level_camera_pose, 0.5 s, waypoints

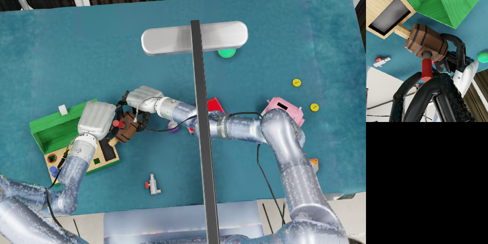R -153 1258 475, -48 74 -48, -71 -1 70, 62, tips -13 86 129, -24 137 147, -25 78 85, -39 80 71, -56 81 63. L -182 1191 445, 65 75 9, 18 -27 95, 17, tips 29 95 117, 53 114 139, 40 78 77, 54 79 64, 69 81 54. Camera 1331, 0 94 35, 100 0 0
R462815369452574452429499570062t500500500i500500500m500500500r500500500l500500500 L455798361565575509518473595017t500500500i500500500m500500500r500500500l500500500

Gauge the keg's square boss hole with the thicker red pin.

R462814368453574452428499570016t500499501i500499500 L449794359565575509518473595000
